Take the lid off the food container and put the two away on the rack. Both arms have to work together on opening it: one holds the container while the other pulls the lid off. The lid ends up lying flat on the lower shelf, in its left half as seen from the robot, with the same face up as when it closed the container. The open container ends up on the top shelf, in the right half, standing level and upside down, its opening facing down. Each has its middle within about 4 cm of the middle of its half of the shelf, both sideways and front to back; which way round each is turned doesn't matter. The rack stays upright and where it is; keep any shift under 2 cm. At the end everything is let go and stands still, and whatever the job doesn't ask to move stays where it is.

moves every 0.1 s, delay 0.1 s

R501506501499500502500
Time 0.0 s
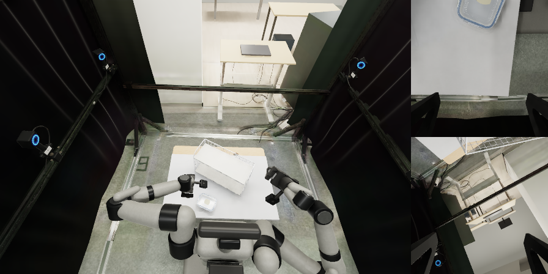C552 R581689348498563578415458532089e613715252 L474762355500600501496501400089e417675304

R503510501499500504500 L500498502
R505523502497499510500 L500498502
R508534503495499513500e487525492
R508527503496500510500e489523497
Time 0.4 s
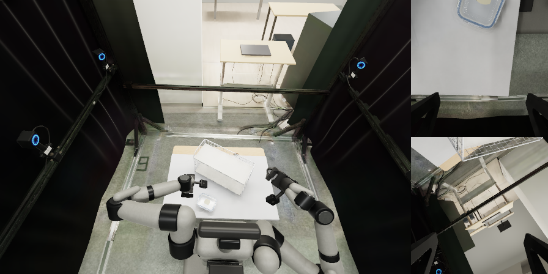C552 R581695349490565576419450532089e611718250 L474762355500600501496501400089e417675304

R507520503499500509500
R508525503498499511500
R509531503496499512500
R509532502495499512500e489516495
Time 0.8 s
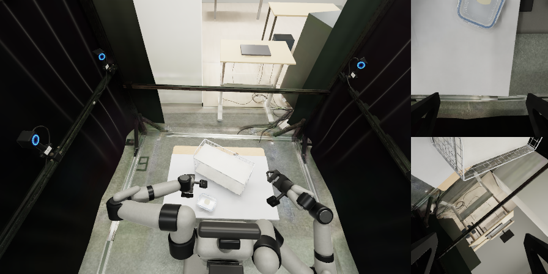C552 R583706350478565573426440532089e607725247 L474762355500600501496501400089e417675304

R511533504495500514500e489518498
R511529504496500512500
R511526504497500511500
R510532504496499513500
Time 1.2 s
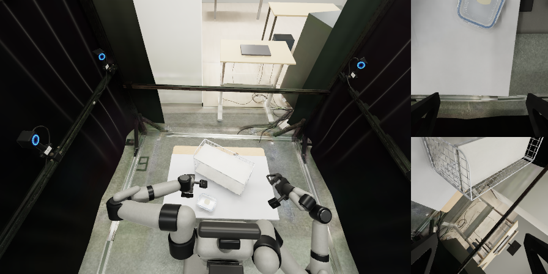C552 R586719351465565567437430534089e603731246 L474762355500600501496501400089e417675304

R510531503496500512500e490516503
R510531502496500512500e489518506
R512531504496500513500
R513529505496500512500
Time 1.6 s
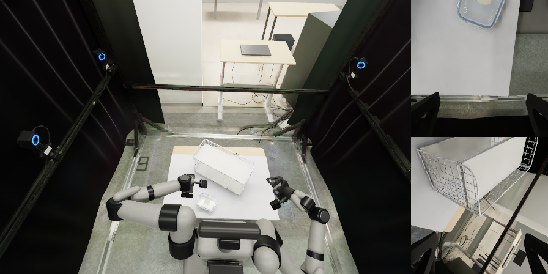C552 R588732352451561563451421537089e601735247 L474762355500600501496501400089e417675304

R510530504496500512500
R509531505496499512500e497511512
R510529505496499511500e497511514
R511529505496500511500
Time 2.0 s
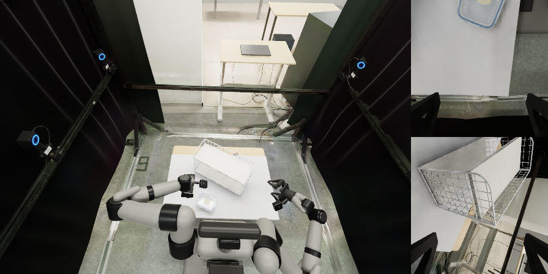C552 R591745354439553558466416541089e600738249 L474762355500600501496501400089e417675304

R512532505495499512500
R510532504495499511500
R508529504495499510500
R504530504495499512500
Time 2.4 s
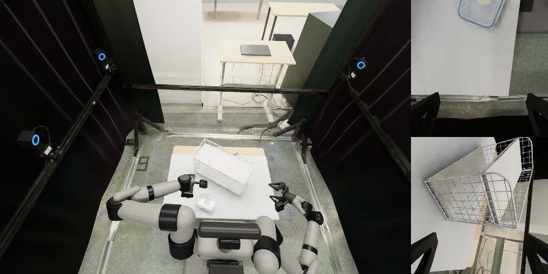C552 R594758355429545554480414546089e601740254 L474762355500600501496501400089e417675304

R503526503495500510500
R494522500492502508500
R484521499489503508500
R484518497491502507500
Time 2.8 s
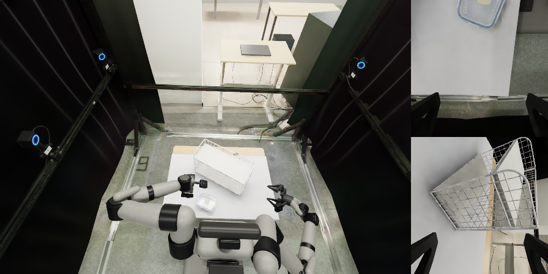C552 R593768356423539551492416554089e602741258 L474762355500600501496501400089e417675304

R482516494491503505500
R475519492487505505500
R472519490488504506500
R472523488487504506500
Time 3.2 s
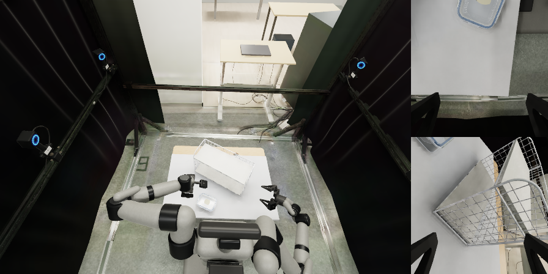C552 R583772355422538550503423563089e598743254 L474762355500600501496501400089e417675304

R472523489486504505500e477511483
R471520489487503505500e477510485
R473520490487504505500
R472521489486504505500
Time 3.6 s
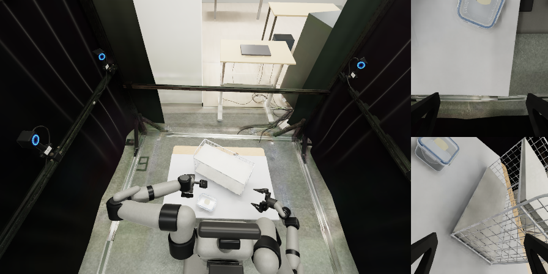C552 R572779353421539547513435575089e590747249 L474762355500600501496501400089e417675304

R472520489487503505500
R473520489487504505500
R472521489486504505500e478506488
R472519490487504505500e478506490
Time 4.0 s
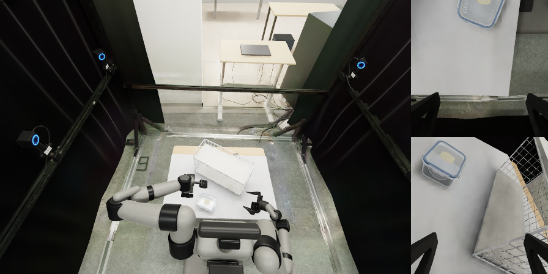C552 R560786351420540545521449584089e584748244 L474762355500600501496501400089e417675304

R473519490487504505500
R472519490486504506500
R473518490487504506500
R473519490488504505500
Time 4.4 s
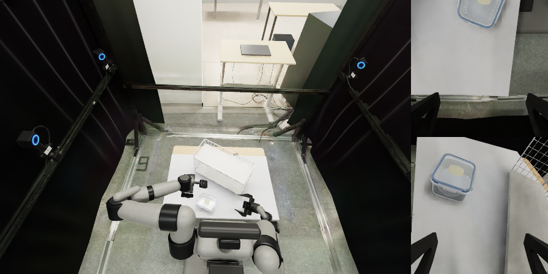C552 R548792348418540541529467590089e577750242 L474762355500600501496501400089e417675304

R473519491488504505500
R474518491488504505500
R488511494493503502500
R490509496494503502500
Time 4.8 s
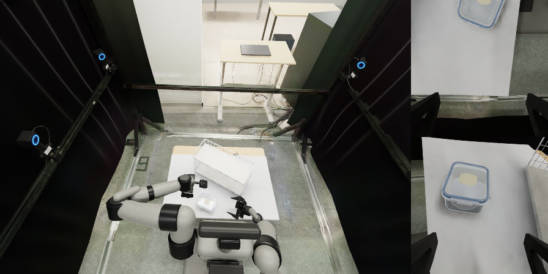C552 R537798345417539538534483592089e573751240 L474762355500600501496501400089e417675304

R488511496493503502500e503498499
R486512494493503503500e505498499
R491511494494502501500
R494510495495501500500
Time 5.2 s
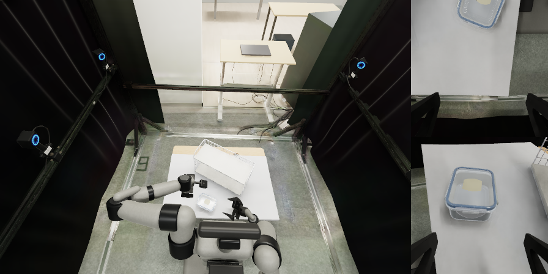C552 R532800345416538539538491592089e572751240 L474762355500600501496501400089e417675304

R494508496495501501500
R498506497497501500500e511497502
R498506498497501500500e513497502
R497508495496500500500
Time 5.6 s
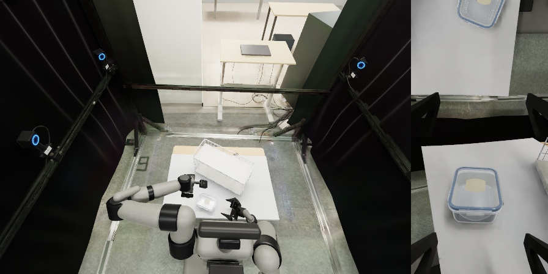C552 R529802344416539538540495592089e573751240 L474762355500600501496501400089e417675304

R496507497496501501500
R496507497497501500500
R499506498e510498503
R501505499e511497503
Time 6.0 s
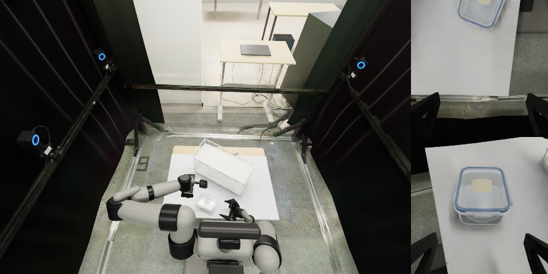C552 R526803343416538538540498592089e575750240 L474762355500600501496501400089e417675304

R503505499
R503505499
R502505498
R502504498
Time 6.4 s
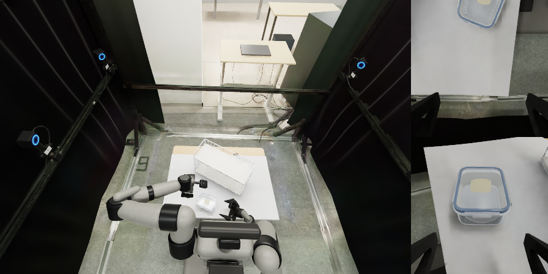C552 R527804343416539537540498592089e577750241 L474762355500600501496501400089e417675304

R502503499
R501502499
hold
hold
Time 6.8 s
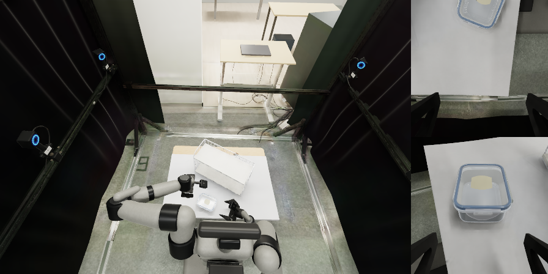C552 R527804342416540537540499592089e577750241 L474762355500600501496501400089e417675304

hold
R498505501
R496509502500500501500
R490517506501500502500
R487521510502500503500e501508523
R482520512502499502500e501509526
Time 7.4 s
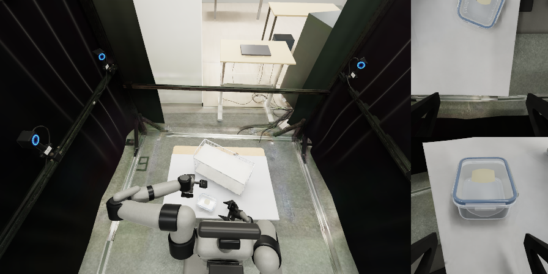C552 R524810343415538537540501591089e576751244 L474762355500600501496501400089e417675304

R484515513
R489507510
R487501509
R485500508
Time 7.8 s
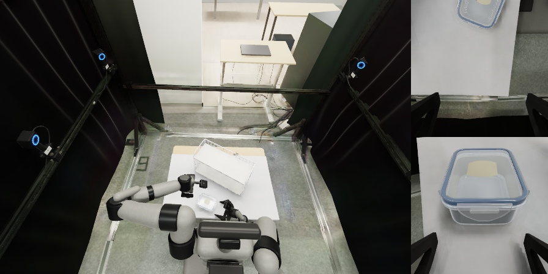C552 R519817346415537536539501592089e576754251 L474762355500600501496501400089e417675304

R484500508e497503511
R490500507e501502510
R493500506
R494501504
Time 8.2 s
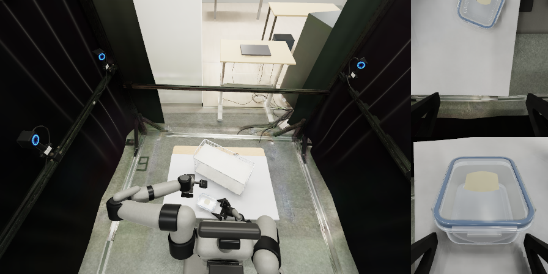C552 R514816348414536537540500592089e575755254 L474762355500600501496501400089e417675304

R492501503
R492500504
R493499505
R493498504
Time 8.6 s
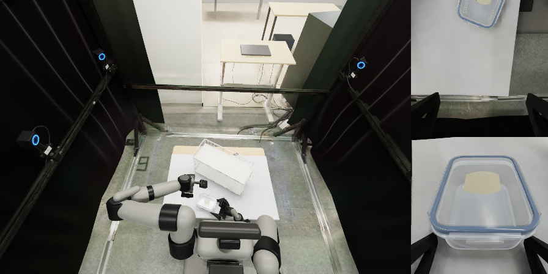C552 R512817349414537536539500592089e574755255 L474762355500600501496501400089e417675304

R494499504
R496499503
R498499503e502500504
R499499502501500501465
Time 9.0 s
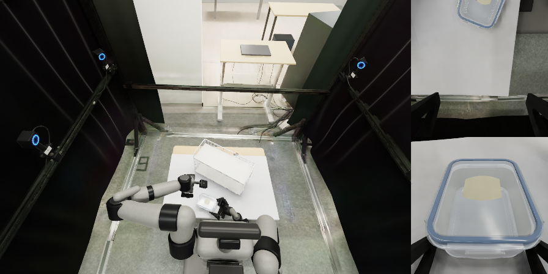C552 R511817350414537537539500592089e574756256 L474762355500600501496501400089e417675304

R499499501501500501465
R500501499500500500473
R500500500500500500473
R499499500500500500473
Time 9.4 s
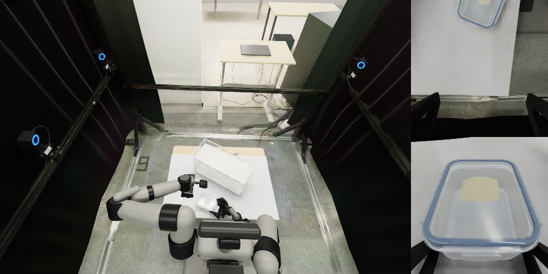C552 R510817350414536537540500592082e574756256 L474762355500600501496501400089e417676304

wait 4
R500496500 L501503501500501498500
R499492499 L502505502499502496500
R500481502 L502510506498504491500
R500471505 L501515508496504487500
R502466510 L500519508496504484500e498500496
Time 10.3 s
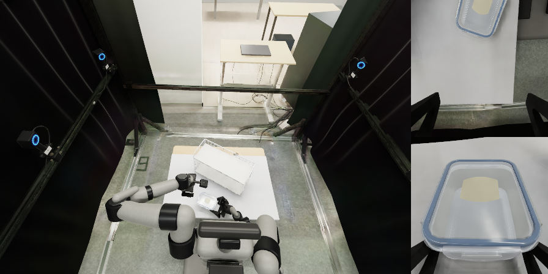C552 R511811352415537538540499592082e576755256 L477764358512599498490500401089e416676303

R504466513501500502490 L502520507495505483500e499503499
R503478509 L500513505497503490500
R503485506 L501511508498504489500
R502488505e509498505 L506516507496507484500
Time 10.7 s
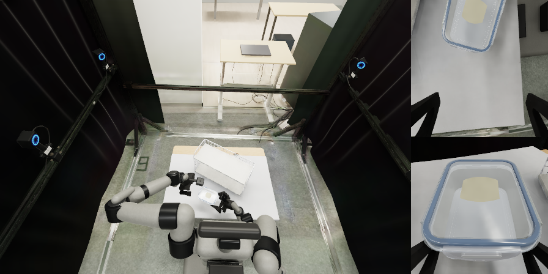C552 R512802356415536539541499591082e578754255 L478770361528596494483498401089e416678303

R501488504e508498505 L502523510495506483500
R501495502 L507525507494507482500
R500496503 L511527506494507481500
R499496503 L509529507494507481500
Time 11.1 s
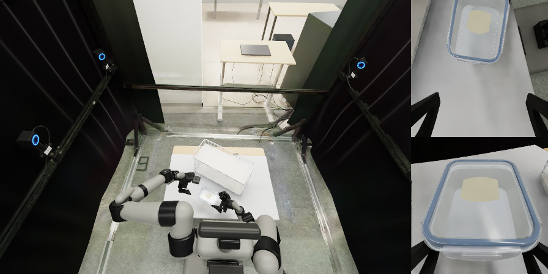C552 R513801355415536537540500592082e580754255 L479777365548586485473498404089e416687306

R500496503 L509530505495507482500
R500496503 L510526504496506485500
R500497502 L511520502496504488500
R499498501 L512514501497503491500
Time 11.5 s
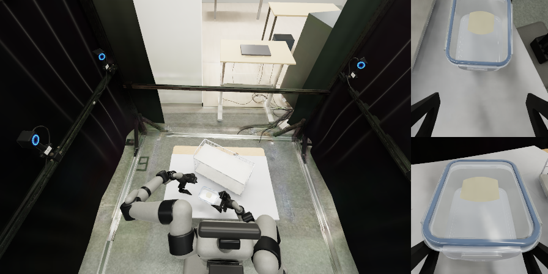C552 R513801356415536538540500592082e580754255 L481788368564573475464499407089e420703310

R499498501 L511510500498502493500
Re505499503 L511508499499502494500
Re505498503 L508507500499501496500
L506505500499501497500
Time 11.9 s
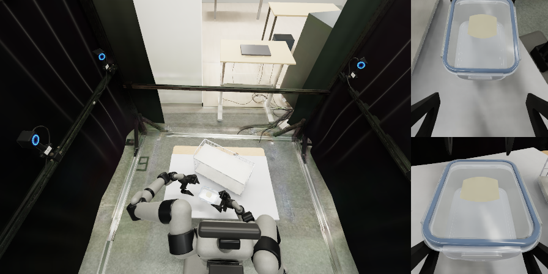C552 R513800356414535538540500592082e580754256 L485792368569567471462499408089e423710312

R500502499 L504503500
R500502499 L504502500
L504502499
L505502498
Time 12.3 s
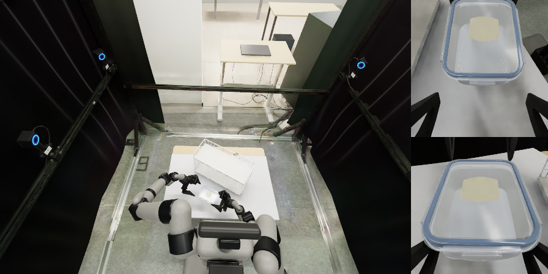C552 R513800356414535538540499592082e581753256 L487793368570565470461500408089e425712313

L506503498499500499500
L505502498
L504502499
hold
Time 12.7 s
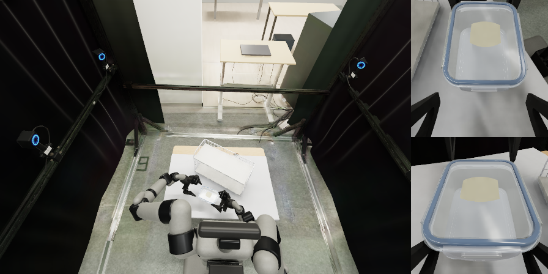C552 R513800356414535538540499592082e581753256 L488793368571564470460500408089e425713313

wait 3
L502501499
L504501498
L508500496501500500500
L512500494
L511501493
L507501496
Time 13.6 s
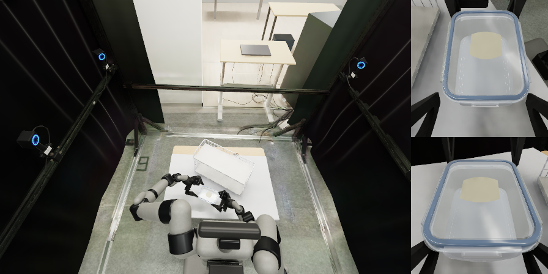C552 R513800356415535538540499592082e581753256 L492793366571564470461501408089e425713313

L507500496
L505500497
L503500499
L502500499
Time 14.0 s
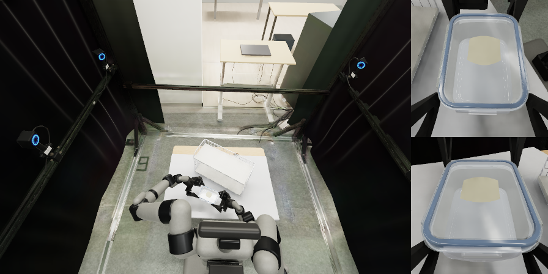C552 R513800356415536538540500591082e581753256 L493793365571564470461500408089e425713312

L502500499501501500474
L502500499501501500474
L502500499501501500476
L502500499500501500476
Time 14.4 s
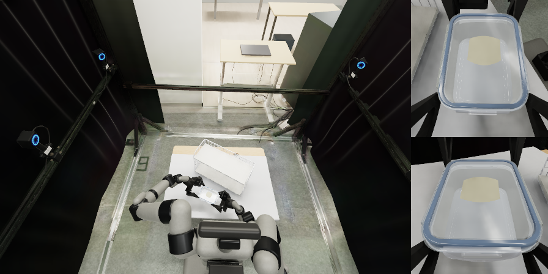C552 R513800356415536538540500591082e581753256 L494794365571564470461500408088e425713312

L502500499500501500476
L502498499
L502495498
L503490497
L504485497
L505477498
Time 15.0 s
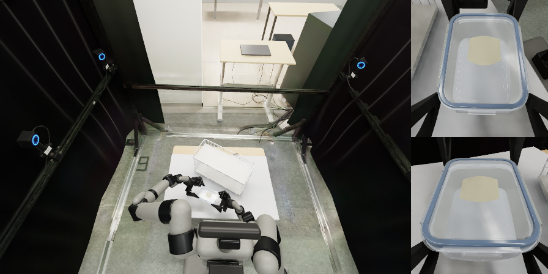C552 R513800356414535538540500592082e581753256 L493793365569566471461500408088e424711312

R502501500 L507470498
R502502500 L508469498500500497490
R502503500 L507473497
R501502500 L502485499
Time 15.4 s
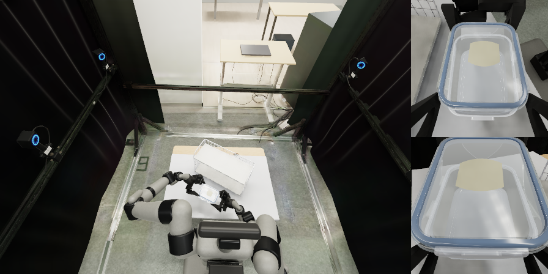C552 R512798356414534538540500592082e581753256 L496783364570565470460502409088e422705311

R501502500 L493497502
L493501502
L495500502
L496500502
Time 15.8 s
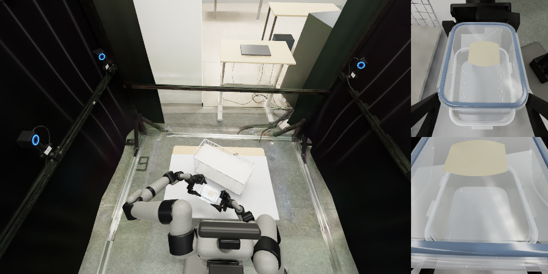C552 R512799356414534538540500592082e581753256 L497781363570564470459502409088e421704311

L495500502
L496500502
L497499502
hold
hold
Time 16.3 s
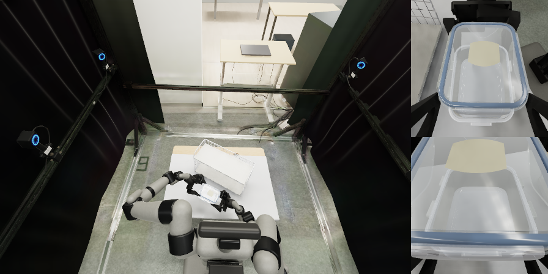C552 R512799356414535538540500592082e581753256 L496781364570564470460501408088e421704311

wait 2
R502499499499500498490 L496500503500498500490
R504499498498500495490 L491501507500496499490
R509496496496500490490 L480502514500490499490
R512493495495500486490 L472502521501485499490
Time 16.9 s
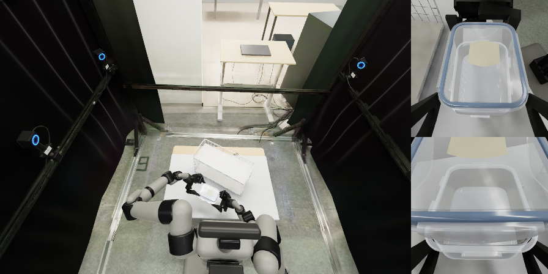C552 R514800356416541537541501591082e582753256 L493781365572564473464500407088e420703311

R508495496497499491490 L480503513501489499490
R507496495496499491490 L480503512500490499490
R509496493494499487490 L478501517501487497490
R507493494496499489490e519491511 L480500518502488498490
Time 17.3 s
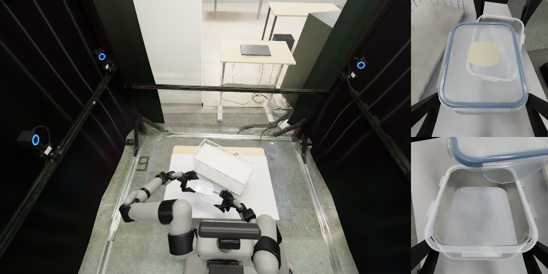C552 R519799354425557534542501591082e587750256 L485781372576563486481501402088e419702309

R506490498497497489490e521490518 L478505515501487499490
R511492498495497484490 L480506517500484498490
R507483501497493483490 L488513516500481498490
R503480503499490484490 L498519510501481498490
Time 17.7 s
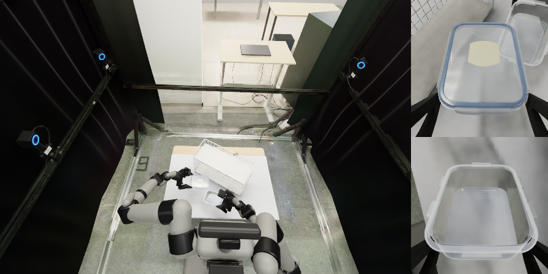C552 R522797352437573527539500592082e594747263 L477783380579561503502503400088e418702307

R501479506500488484490 L510524504501481497490
R500478507500487484490e519476554 L518525500500482497490
R500477509501487484490e516471558 L519526499499482497490
R503477511501487484490 L522524501500482496490
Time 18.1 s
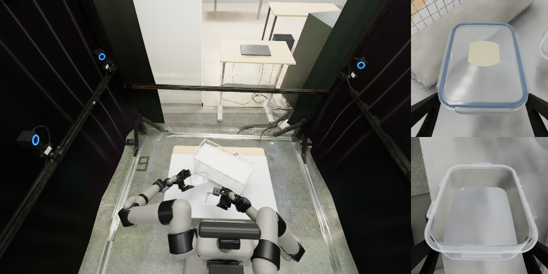C552 R520790352450585516523496597082e601740281 L477791384576560526530504405088e418707305

R504480511500487483490 L522524502501482496490
R502478510500487484490 L522525500500482496490
R498476511501488485490 L523525500500482496490
R498475512501488485490 L524523503500482497490
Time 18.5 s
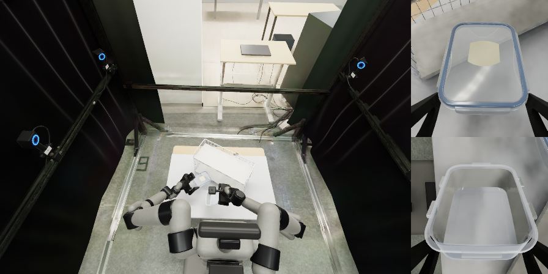C552 R521783353469595507504494600082e603728301 L483801385568557547555504416088e421715304

R497475510502488485490 L525521511500482496490
R497472511503488485490 L525518519501482496490
R495469509506488489490 L524514525501483497490
R494466510509488492490 L524509531501484497490
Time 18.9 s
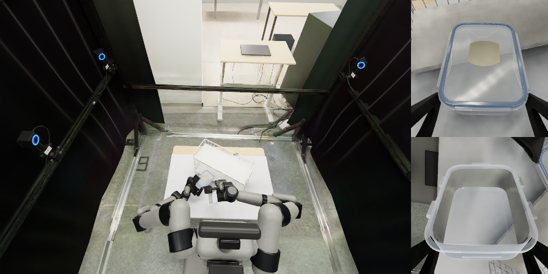C552 R521775356488599505485494599082e600714317 L491810389555555562574502433088e428727304

R496475505506491495490e495469515 L519504526501489497490
R493471503507490496490e495468513 L519503524501492497490
R493464505510489495490 L517506525501492498490
R493470504509491497490 L513504520501494499490
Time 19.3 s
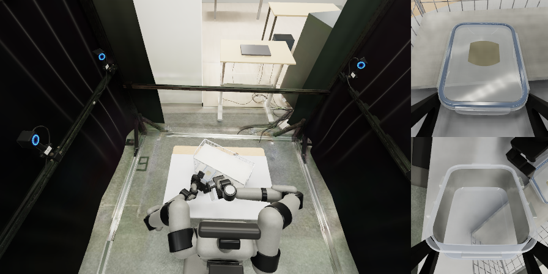C552 R521765358496599514472486595082e598701323 L497813400546554570584500445088e438735307

R493470504509491497490 L516500515
R494468502510488495490 L512501515e517510504
R495472501507490496490 L507502512e514509502
R495470505508491496490 L509500507
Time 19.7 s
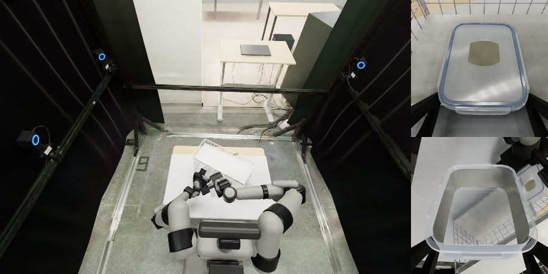C552 R518754359498596526458475587082e597690325 L500815406543553573586499450088e445739310

R495468504510489495490e496464500 L508501503
R495471503509491496490e497467499 L505502501
R496471504509491496490 L504499502
R496468503510489495490 L504498502
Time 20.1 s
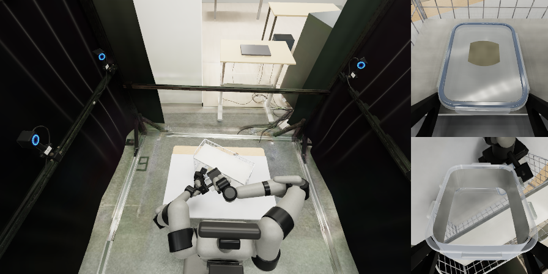C552 R516742362499592538446467578082e596679325 L501815407543553573586499449088e447740310

R498474501507491496490 L504499501
R498472506509492495490 L504499501501500500514
R499469507511490493490e500468489 L503499501
R505474511513489490490e499465486 L502498501
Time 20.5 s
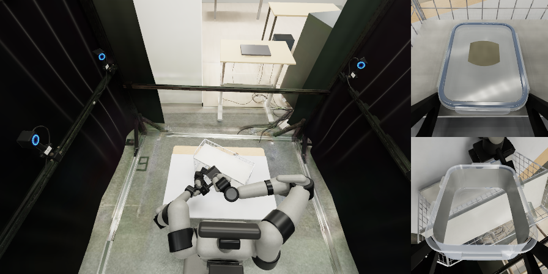C552 R514732363499587548434463565082e596671323 L502815408544553573586499449088e447740310

R513484515513491488490 Le501505495
R522501518512494486490 L498499497e498505492
R525504525513496485490 L499500492
R526506525513496485490 L492496485499501501500
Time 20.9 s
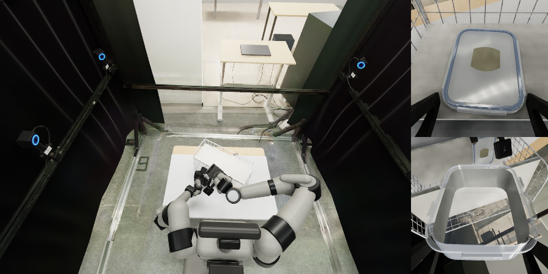C552 R519729368507578562421466551082e595660319 L502814408543551574587499450089e446741308

R524505524513495485490 L482495477498500502500
R519505520511494486490 L475491473496499502500
R517504519510495487490 L472489473495499503500
R512502515509496490490 L474488478495500503500
